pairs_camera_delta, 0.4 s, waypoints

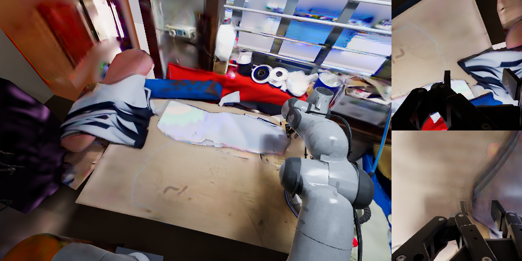R 546 32 1098, 0 59 81, -99 -9 6, 35. L -551 100 592, 27 26 93, -77 -52 37, 66. Camera 951, 0 -58 -81

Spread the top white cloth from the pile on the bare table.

R: position x=+1 y=+7 z=+11 rotation rx=+0.2 ry=-0.1 rz=-0.1 grip=+1 | L: position x=+0 y=+0 z=+0 rotation rx=+0.1 ry=+0.0 rz=-0.1 grip=+1
